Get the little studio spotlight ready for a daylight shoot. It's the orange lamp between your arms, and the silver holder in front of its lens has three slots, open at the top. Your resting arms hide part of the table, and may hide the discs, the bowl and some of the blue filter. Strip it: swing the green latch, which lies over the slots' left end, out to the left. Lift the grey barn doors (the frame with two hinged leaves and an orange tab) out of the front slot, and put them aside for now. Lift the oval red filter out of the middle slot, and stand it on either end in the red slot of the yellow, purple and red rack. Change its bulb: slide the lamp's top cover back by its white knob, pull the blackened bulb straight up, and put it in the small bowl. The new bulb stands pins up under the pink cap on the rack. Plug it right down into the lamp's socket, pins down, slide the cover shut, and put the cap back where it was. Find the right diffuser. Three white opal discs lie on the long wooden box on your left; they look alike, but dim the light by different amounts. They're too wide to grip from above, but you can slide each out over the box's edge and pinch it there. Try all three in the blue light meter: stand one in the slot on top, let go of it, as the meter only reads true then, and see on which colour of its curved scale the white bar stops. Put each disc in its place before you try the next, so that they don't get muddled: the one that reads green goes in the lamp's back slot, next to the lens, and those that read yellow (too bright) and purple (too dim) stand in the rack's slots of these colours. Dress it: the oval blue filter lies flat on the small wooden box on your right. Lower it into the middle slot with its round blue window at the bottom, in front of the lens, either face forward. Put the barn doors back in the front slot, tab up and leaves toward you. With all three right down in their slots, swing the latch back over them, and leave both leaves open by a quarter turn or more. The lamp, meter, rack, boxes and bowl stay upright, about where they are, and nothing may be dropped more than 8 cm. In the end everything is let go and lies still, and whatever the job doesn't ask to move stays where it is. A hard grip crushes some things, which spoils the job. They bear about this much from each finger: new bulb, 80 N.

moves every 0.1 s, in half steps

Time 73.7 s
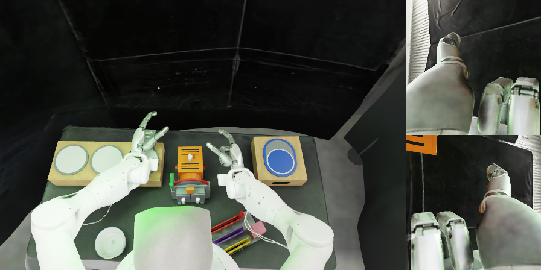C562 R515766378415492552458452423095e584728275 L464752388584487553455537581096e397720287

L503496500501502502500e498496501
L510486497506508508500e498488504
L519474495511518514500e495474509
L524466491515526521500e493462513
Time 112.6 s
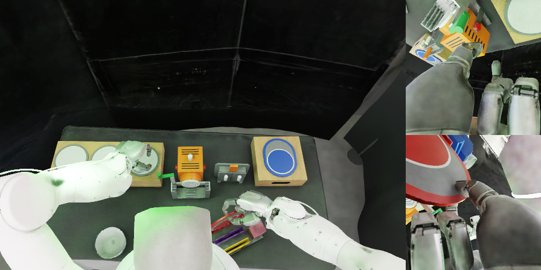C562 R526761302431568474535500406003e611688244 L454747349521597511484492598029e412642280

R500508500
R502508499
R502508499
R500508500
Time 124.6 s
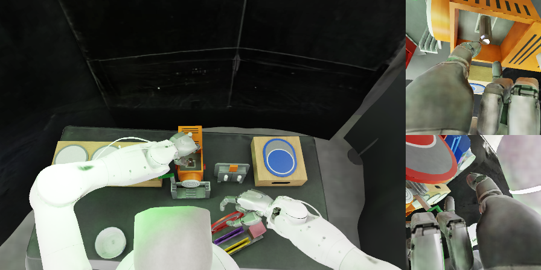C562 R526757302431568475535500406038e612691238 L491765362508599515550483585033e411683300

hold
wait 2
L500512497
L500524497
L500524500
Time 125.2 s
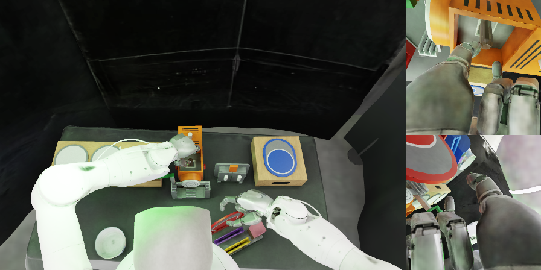C562 R526757302431568475535500406038e612691238 L491768362509599515550483585033e411685300

L500524500
L502526499
L500522497
L500522500
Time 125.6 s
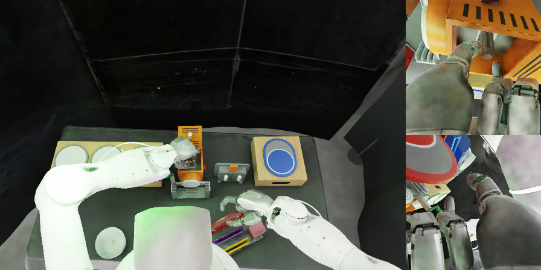C562 R526757302431568475535500406038e612691238 L491773362509599515550483585033e412687301

L500526500
L500524497
L500512500500500500465
L500502500500500500465
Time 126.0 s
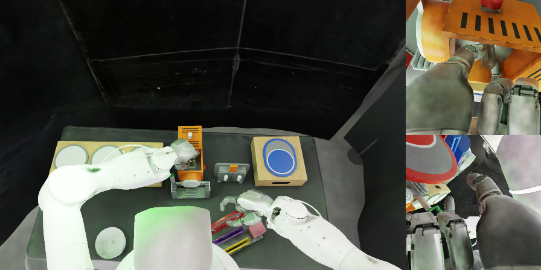C562 R526757302431568475535500406038e612691238 L491777362509599515550483585018e413689301

L500500500500500500485
L500500500500500500485
L500500500500500500485
L500488500
L500476500
L500476500
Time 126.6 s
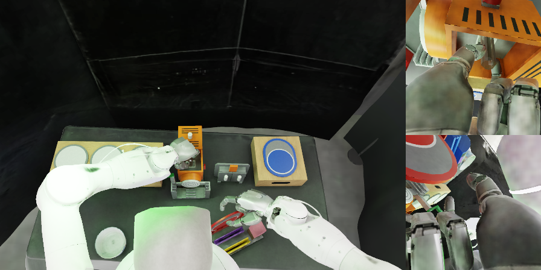C562 R526757302431568475535500406038e612691238 L491774362509599515550483585018e413688301

L500476500
L500472500
L501476502
L501478502
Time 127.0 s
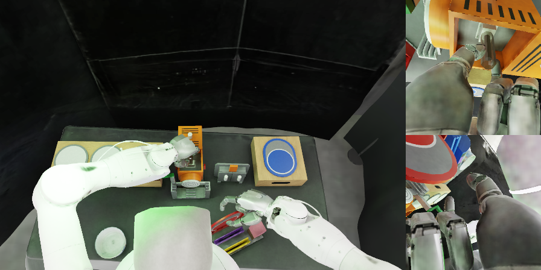C562 R526757302431568475535500406038e612691238 L491769362509599515550483585018e411685301

L500474500
L498470501
L498470501
L500470500
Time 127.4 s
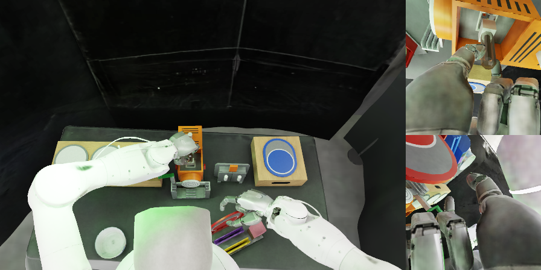C562 R526757302431568475535500406038e612691238 L491763362508599515550483585018e410682300

L500470500
L500470500
L500480500
L500482500
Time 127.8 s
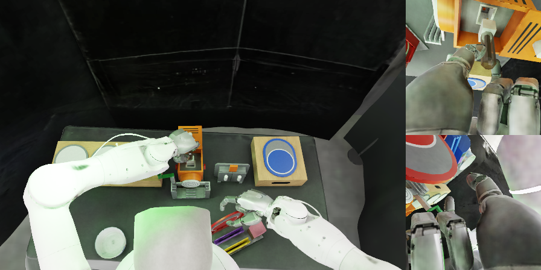C562 R526757302431568475535500406038e612691238 L491758362508599515550483585018e409679299

L500476500
L500470503
L500470500
L500470500
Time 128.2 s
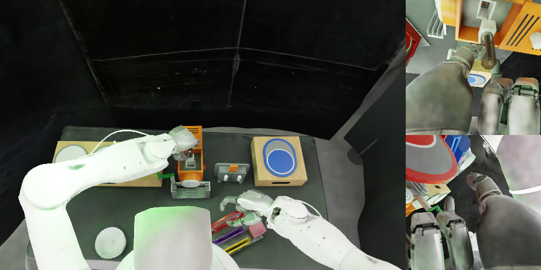C562 R526757302431568475535500406038e612691238 L491752362508599515550483585018e408676298

L500470500
L500470500
L500480500
L501492502
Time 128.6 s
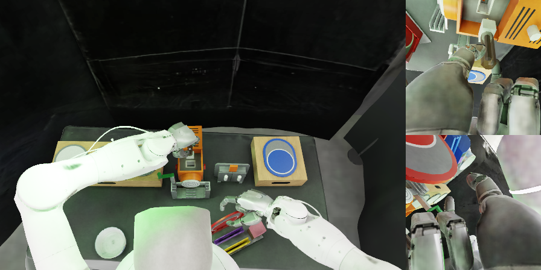C562 R526757302431568475535500406038e612691238 L491748362509599515550483585018e407674297

L500500500
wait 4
R501500504500498497500e499490511
R506500513503494487500e495474525
R510500525507488477500e489458540
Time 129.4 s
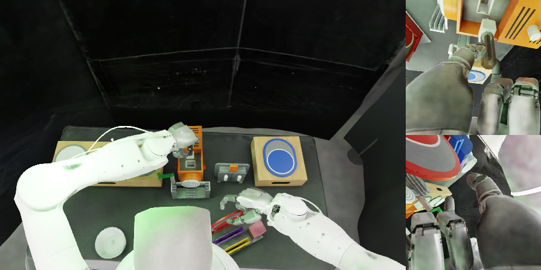C562 R527757304437573474538499407038e611687242 L491748362509599515550483585018e407674297

R515496537511482466500e482440554
R518490547516480456500e471424562
R518482557521478450500e458412565
R517472566523476445500e444404564
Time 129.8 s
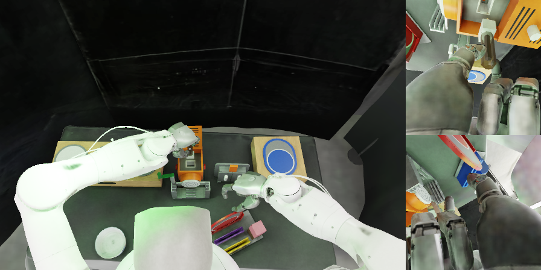C562 R531754315469592477551496414038e604671254 L491748362509599515550483585018e407674297

R512462572524476444500e430400560
R505454573527478445500e418402551
R498448571528480446500e411410539
R492446566528480449500e409420528
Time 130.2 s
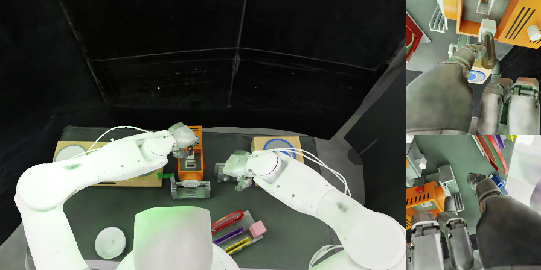C562 R532743330510599495561489421038e587652264 L491748362509599515550483585018e407674297

R486448555526482456500e413434519
R484454544522486464500e424448511
R485464533516490472500e441464507
R490480519510494484500e464480503
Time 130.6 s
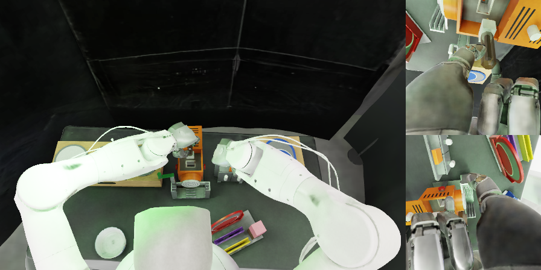C562 R528734339533594510565485425038e573642266 L491748362509599515550483585018e407674297

R495492507505498493500e486492501
hold
hold
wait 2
L494500499e499496498
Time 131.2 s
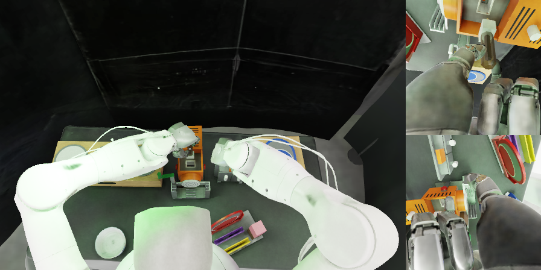C562 R528734339535593512565485425038e571641266 L491748362509599515550483585018e407673297

L482500497503506500490e494484492
L464500493507512502490e487468484
L443500487507514502490e480456475
L426498482508516501490e474450467
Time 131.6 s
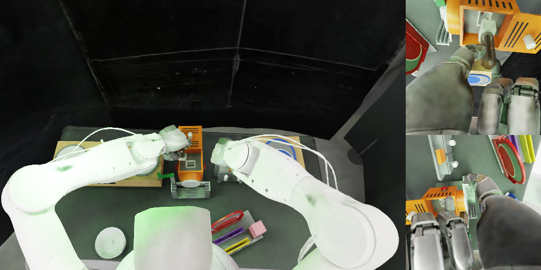C562 R528734339535593512565485425038e571641266 L482748359509598518558480579018e404667293

L416496476507518499490e470448460
L410494465504518499490e471448454
L410492459505516496490e471452451
L418490459503514495490e472458453
